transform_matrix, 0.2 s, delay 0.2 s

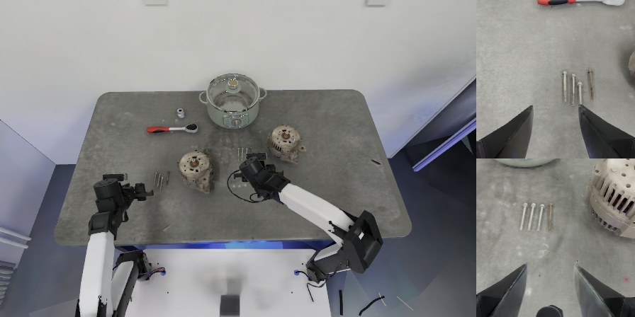R 334 -94 152, 71 3 -71, 4 -100 0, 40. L 260 334 157, 74 4 -68, 5 -100 0, 39. Camera -107 -16 979, 50 -1 -86, 0 -100 1
right matrix: 0.705 0.042 0.708 0.334 0.031 -0.999 0.028 -0.094 0.708 0.002 -0.706 0.152; gripper: 0.040
left matrix: 0.676 0.051 0.736 0.260 0.031 -0.999 0.040 0.334 0.737 -0.004 -0.676 0.157; gripper: 0.039

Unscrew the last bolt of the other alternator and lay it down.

right matrix: 0.677 0.030 0.736 0.325 0.023 -1.000 0.019 -0.099 0.736 0.005 -0.677 0.160
left matrix: 0.677 0.050 0.734 0.259 0.031 -0.999 0.039 0.334 0.736 -0.003 -0.677 0.157; gripper: 0.040
